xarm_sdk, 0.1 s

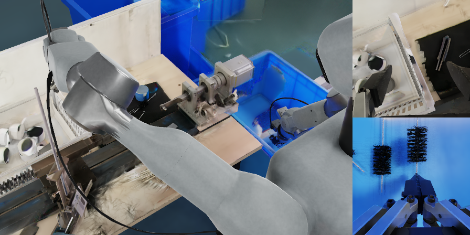R 501 -508 -336, 25 -23 -94, -24 -96 17, 2. L 750 248 214, 47 -11 -88, -32 -95 -5, 74. Camera -205 541 1077, 56 -40 -72, -58 -81 0
right.set_servo_cartesian([501.4, -507.6, -335.7, 169.5, -16.9, -10.8])
right.set_gripper_position(13)
left.set_servo_cartesian([749.5, 248.2, 213.8, -176.7, -28.6, -20.2])
left.set_gripper_position(630)

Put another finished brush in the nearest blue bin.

right.set_servo_cartesian([501.6, -507.3, -334.3, 169.4, -17.0, -10.8])
right.set_gripper_position(305)
left.set_servo_cartesian([749.8, 248.4, 213.7, -176.7, -28.6, -20.2])
left.set_gripper_position(638)
